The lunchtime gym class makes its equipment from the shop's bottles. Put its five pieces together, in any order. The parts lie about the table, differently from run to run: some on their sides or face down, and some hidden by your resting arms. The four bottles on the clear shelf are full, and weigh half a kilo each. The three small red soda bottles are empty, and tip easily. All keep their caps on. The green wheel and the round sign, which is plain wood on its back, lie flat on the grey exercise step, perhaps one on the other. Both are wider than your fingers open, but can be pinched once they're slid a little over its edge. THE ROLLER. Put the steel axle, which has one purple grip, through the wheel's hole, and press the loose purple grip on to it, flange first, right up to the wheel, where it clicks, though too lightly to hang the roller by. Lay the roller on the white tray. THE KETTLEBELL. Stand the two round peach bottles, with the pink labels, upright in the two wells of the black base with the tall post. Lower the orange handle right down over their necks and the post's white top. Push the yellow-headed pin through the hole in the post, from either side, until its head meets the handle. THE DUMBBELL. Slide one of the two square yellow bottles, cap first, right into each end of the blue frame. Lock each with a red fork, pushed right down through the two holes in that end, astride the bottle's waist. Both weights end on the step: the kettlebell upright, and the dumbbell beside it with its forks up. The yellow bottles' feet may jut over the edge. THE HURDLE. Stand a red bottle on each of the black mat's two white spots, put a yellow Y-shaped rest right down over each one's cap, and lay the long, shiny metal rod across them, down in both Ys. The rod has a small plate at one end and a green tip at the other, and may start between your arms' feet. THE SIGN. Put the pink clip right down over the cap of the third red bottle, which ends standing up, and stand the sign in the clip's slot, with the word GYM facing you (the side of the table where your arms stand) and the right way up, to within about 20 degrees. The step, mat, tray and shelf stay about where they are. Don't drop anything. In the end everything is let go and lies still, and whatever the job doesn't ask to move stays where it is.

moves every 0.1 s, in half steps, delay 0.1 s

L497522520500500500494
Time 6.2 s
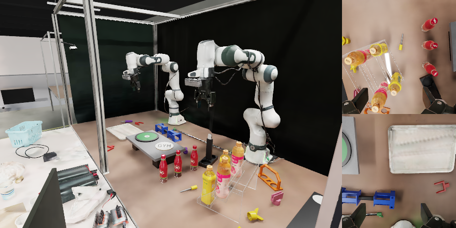C516 R424578703510599512439497579088e501523779 L551569502502600499451502587088e648523565

L496544540500498500494
L493560553500498500494
L496568566500496502493
L503568576498496504493
L509560576498494504493
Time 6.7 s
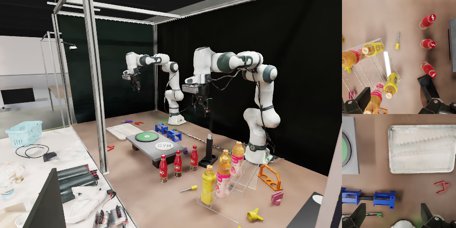C516 R424578703510599512439497579088e501523779 L548579507503600500451502587079e648523566

L513558577498494506493
L513558579498492506494
L511556575498492506494
L509558578500492506492
L509560578500492508493
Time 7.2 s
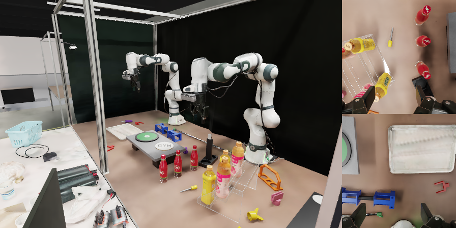C516 R424578703510599512439497579088e501523779 L547592518504600499449503586069e653522571

L508558574500492508493
L508560574500492508495
L509560576500490506495
L508556572500492506495
L506558572500492506500
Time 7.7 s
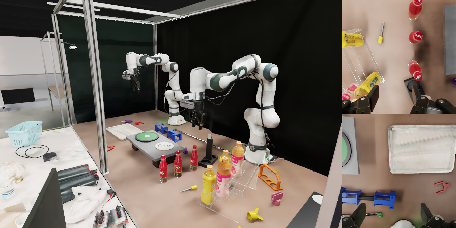C516 R424578703510599512439497579088e501523779 L546605530503600499447502585058e655521574

L506560572500492508500
L506558568500492508500
L508552560500494506500
L509542550500494506500
L509532542500494506500
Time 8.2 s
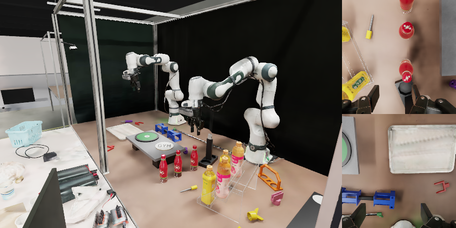C516 R424578703510599512439497579088e501523779 L545618540502600499445502583057e655521575

L506524534502494506500
L506514528502496506500
L503510524500496506500
L503508522500496506500
L501510522500496506500
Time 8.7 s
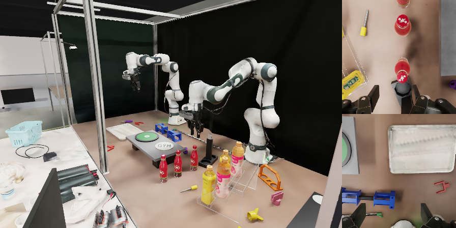C516 R424578703510599512439497579088e501523779 L546624544502600499444502583057e655521576

L501510520500496504500
L501510520500496504500
L501510518502496504500
L499506516502496504500
L499504514502496504500
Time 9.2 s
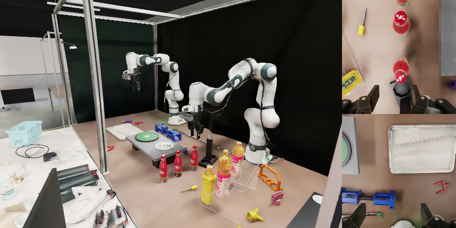C516 R424578703510599512439497579088e501523779 L546627545502600499444502583057e655521576

L497500514500496504500
L497498514500496506500
L497498514500496504500
L497498512
L499496512
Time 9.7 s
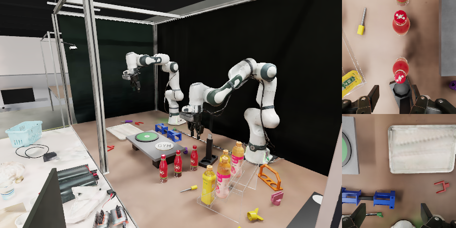C516 R424578703510599512439497579088e501523779 L546627545501600499444501583057e655521576

L499496512
L499496512
L499496512
L499496512
L499496510
L500496508
L502496504
L504496502
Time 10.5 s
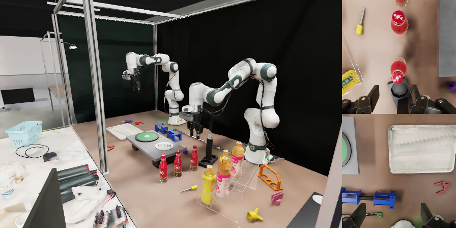C516 R424578703510599512439497579088e501523779 L545627547501600499443501582057e655521576

L504496500
L506496500
L504496500
L504498500
hold
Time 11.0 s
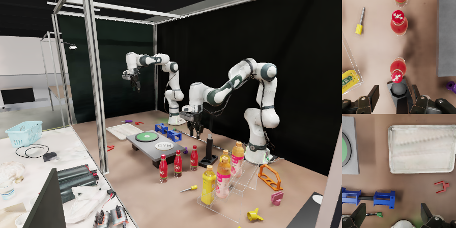C516 R424578703510599512439497579088e501523779 L545627547500600500443500582057e655521576

hold
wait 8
L500522498
L500542498
L500562498
L498570498
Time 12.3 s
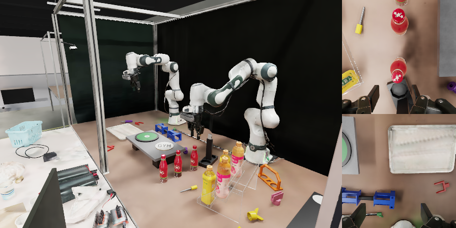C516 R424578703510599512439497579088e501523779 L546629547499600499443500582057e656521576

L494560496
L488556497
L486550495
L484548495
L484544495
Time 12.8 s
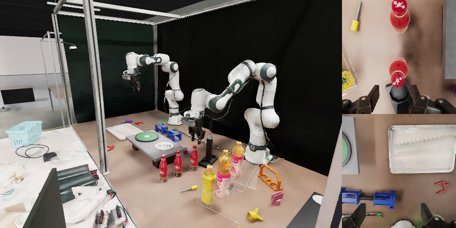C516 R424578703510599512439497579088e501523779 L548638547499600499442500582057e654521576

L486540495
L486538495
L486534493
L486534493
L486534493
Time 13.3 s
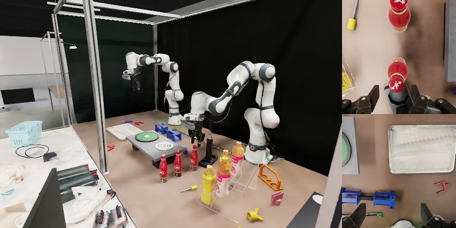C516 R424578703510599512439497579088e501523779 L547642548499600500442499582057e652521575

L488530493
L488526493
L488520493
L488518493
L488518493
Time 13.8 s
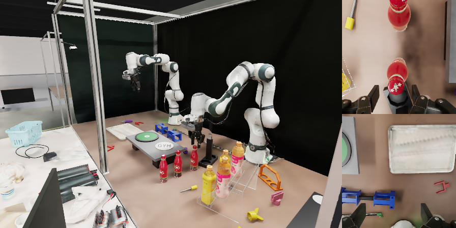C516 R424578703510599512439497579088e501523779 L547644548499600500442499582057e651522574

L488518493
L488518493
L488518493
L488516493
L488510493
L488504493
L490496495
L492494496
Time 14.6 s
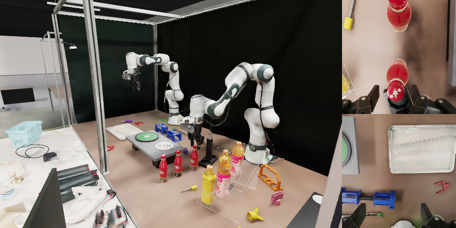C516 R424578703510599512439497579088e501523779 L547647547500600500442500582057e648522573

L494492496
L496492496
L496494496
L498494496
L498494496
L498494496
L498494496
L498494496
L498494498
L498496498
hold
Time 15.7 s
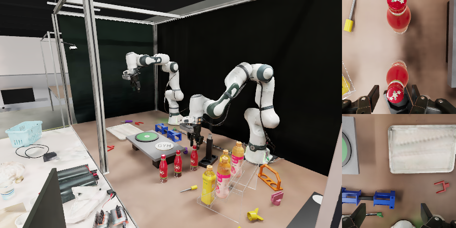C516 R424578703510599512439497579088e501523779 L546646547499600499443500582057e648522572

hold
L502498500502500500460
L502498500502500500460
L502498500502500500460
L502498500502500500460
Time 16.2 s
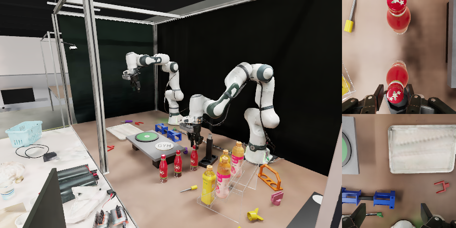C516 R424578703510599512439497579088e501523779 L546646547499600499443500582036e648522572

L502498500502500500472
L502498500502500500473
L502498500502500500473
hold
hold
hold
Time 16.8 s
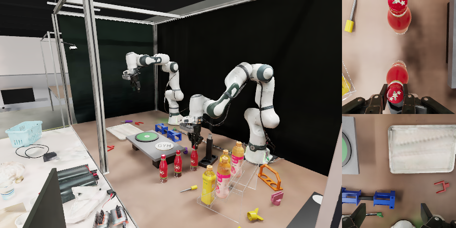C516 R424578703510599512439497579088e501523779 L546646546499600499442500582028e648522572

L502498504
L502492504
L502486504
L502472504
L502462504
L502440506
L506422506
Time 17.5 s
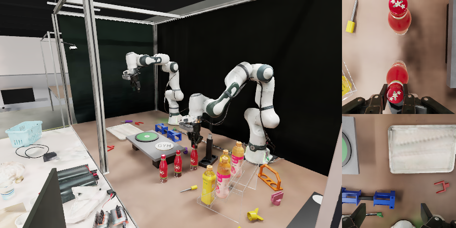C516 R424578703510599512439497579088e501523779 L545644546500600500442500582028e648522573

L508406506
L512398507
L514422507
L514450507
L514476507
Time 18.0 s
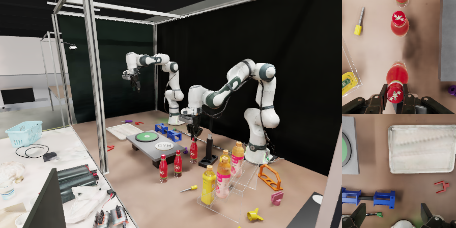C516 R424578703510599512439497579088e501523779 L544630546500600499442501581028e653521575

L512490507
L512494505
L512496503
L510496501
L510496501
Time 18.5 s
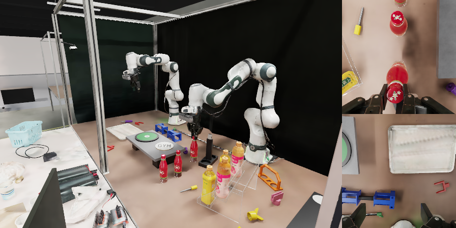C516 R424578703510599512439497579088e501523779 L544629547500600500443500582028e654521576

L510496501
L510496501
L510496501
L510496501
L510496499
L508498500
L506500500
hold
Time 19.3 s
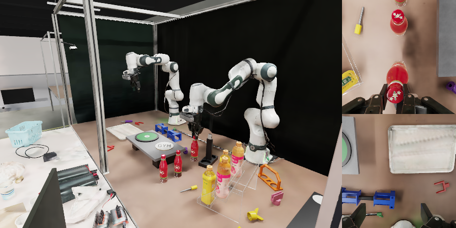C516 R424578703510599512439497579088e501523779 L546628547499600500443500582028e655521576

hold
hold
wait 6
L504456496
L510410493
L519368491
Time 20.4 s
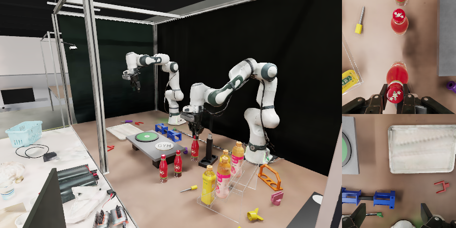C516 R424578703510599512439497579088e501523779 L546627547499600500443499582028e657521577

L525342488
L529336486
L529340484
L529348482
L525352480
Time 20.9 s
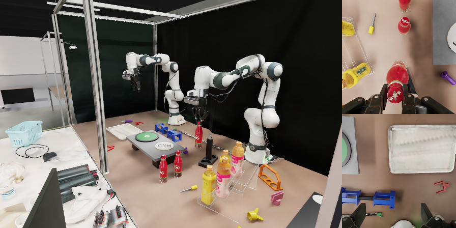C516 R424578703510599512439497579088e501523779 L552599545498600500443499582028e667520581

L525354478
L522356475
L526358462
L529360450
L534372428
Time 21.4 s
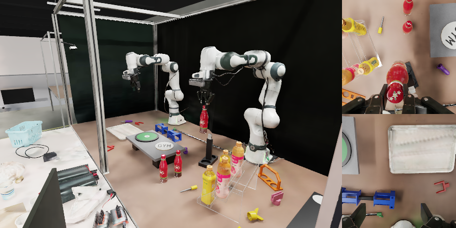C516 R424578703510599512439497579088e501523779 L559572542498600500444499583028e672520583

L537382412
L532410402498496496490
L526436396498496494490
L518456395498496492490
L503478418495496490490
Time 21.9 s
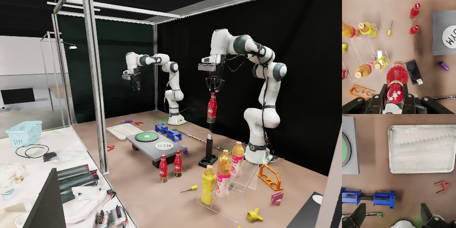C516 R424578703510599512439497579088e501523779 L569552529495600502444496583028e671520581

L503486412495496490490
L506492403495496488490
L515490389493496488490
L512492403493496488490
L512496401493496488490
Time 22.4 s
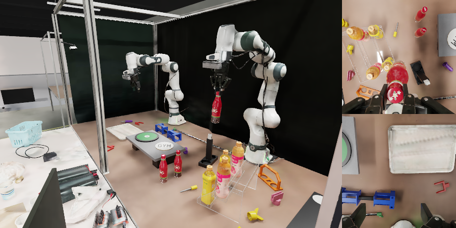C516 R424578703510599512439497579088e501523779 L573549517495600503444495583028e668520578

L514498397493496488490
L519500385493496488490
L514502403493496488490
L516502401493494488490
L518502397493496488490
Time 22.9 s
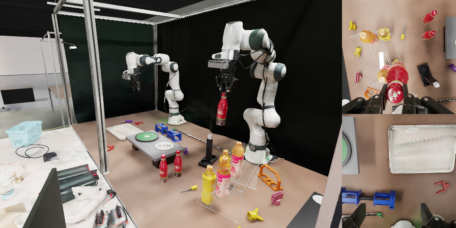C516 R424578703510599512439497579088e501523779 L577548504494600503444495583028e665520574

L521502387493496488490
L516504403493496488490
L518504399493494486490
L518504397495494486490
L523504386495494486490
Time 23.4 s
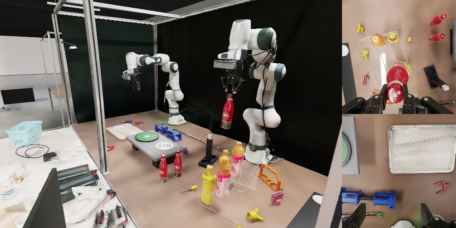C516 R424578703510599512439497579088e501523779 L582548491494600502444495583028e661521569

L518504403495496486490
L520506401495496486490
L524506400495496488490
L529506390495494488490
L523506410495494488490
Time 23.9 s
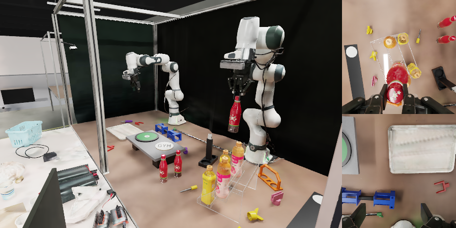C516 R424578703510599512439497579088e501523779 L587548477495600501444496583028e657522563

L531506412497494488490
L537506414497496490490
L546506407497496490490
L535508424499496490490
L544508435500494492490
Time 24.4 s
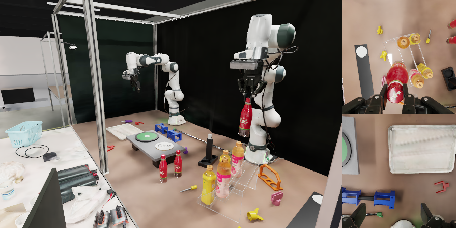C516 R424578703510599512439497579088e501523779 L595547464496600500444498583028e654524557

L553510443500496492490
L567510442500496494490
L551510453502496494490
L558510464502494494490
L563510478502494494490
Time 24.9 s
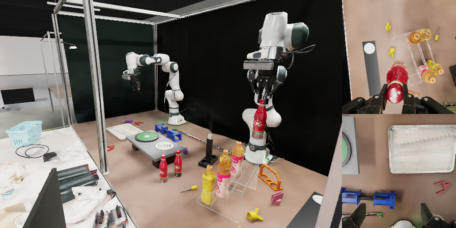C516 R424578703510599512439497579088e501523779 L607547456497600499443499582028e655524555

L577510485502496494490
L562510492502496494490
L570510506502496494490
L575512517500496494490
L590514525500496494490
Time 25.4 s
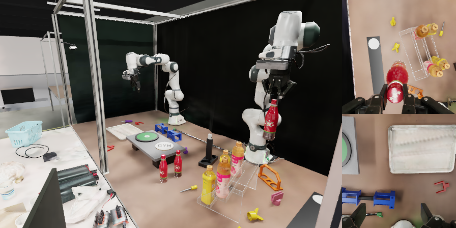C516 R424578703510599512439497579088e501523779 L619547454497600500443498582028e658523556

L573514520500496492490
L579514519497496490490
L583516517497496490490
L591518518495496488490
L573516510495496488490
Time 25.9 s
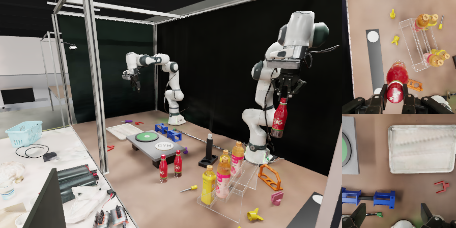C516 R424578703510599512439497579088e501523779 L632546460495600502442496582028e665521563

L577516511495496490490
L583514513495498490490
L595514514495498488490
L575514507495496488490
L577512511493496488490
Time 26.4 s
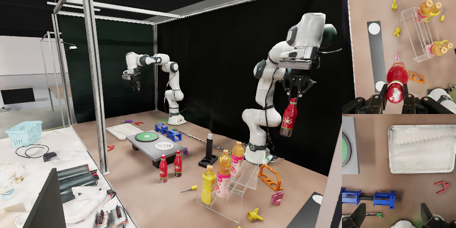C516 R424578703510599512439497579088e501523779 L646547464495600502443495582028e671521570

L581512513493496488490
L593512514495496488490
L575510509495496488490
L579512509495496488490
L583514511495496488490
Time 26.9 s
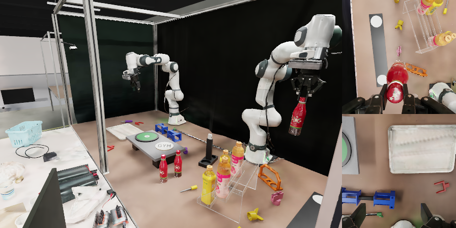C516 R424578703510599512439497579088e501523779 L660547469494600502442496582028e676521576

L595516514495496486490
L577514507495496488490
L577520509495496488490
L581526509495496488490
L593532510495496486490
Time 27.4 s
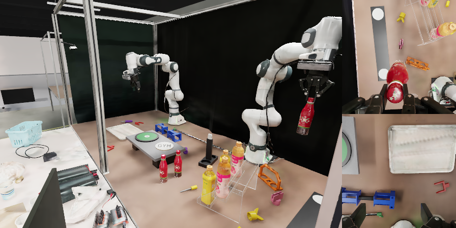C516 R424578703510599512439497579088e501523779 L673549473494600502442495581028e680521582

L574526503495496486490
L572536504495496488490
L572546502495496486490
L580558501495496486490
L564546500495496486490
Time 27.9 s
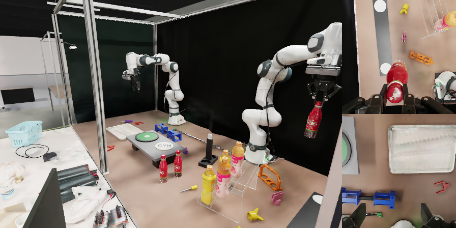C516 R424578703510599512439497579088e501523779 L685555476494600501442496581028e684522587

L560554498495496488490
L558562496495496486490
L562574494495498486490
L550558495495498486490
L546562493495498486490
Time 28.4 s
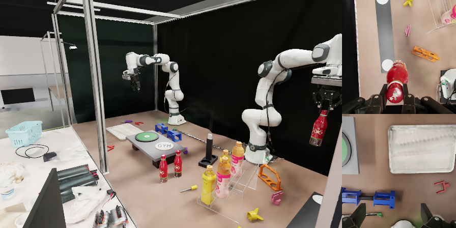C516 R424578703510599512439497579088e501523779 L694567476494600501441496581028e686524591

L544566491495498486490
L545578489495496486490
L539560490497496486490
L537562490497498486490
L537566488495498486490
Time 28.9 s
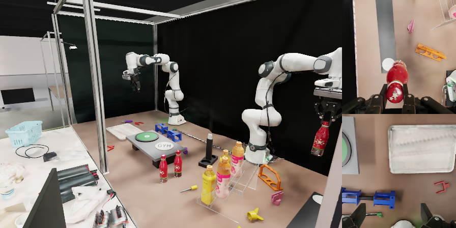C516 R424578703510599512439497579088e501523779 L699580476494600501441495580028e688524593

L541576483495498486490
L535558488495498486490
L537562488497498486490
L539566486497498484490
L543576483497498484490
